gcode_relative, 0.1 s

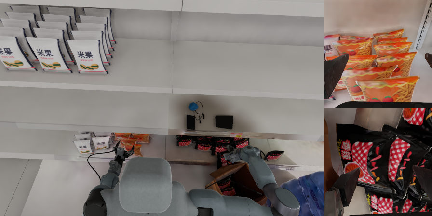R 400 -534 280, 34 10 -94, 86 36 35, 78. L 413 199 385, 95 -17 -27, -18 -98 1, 101. Camera -82 -36 1602, 55 0 -84, 4 -100 2

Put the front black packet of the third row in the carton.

T1 G91 G1 X0.8 Y-1.6 Z-2.2 A-0.6 B0.1 C-0.3 S80.0
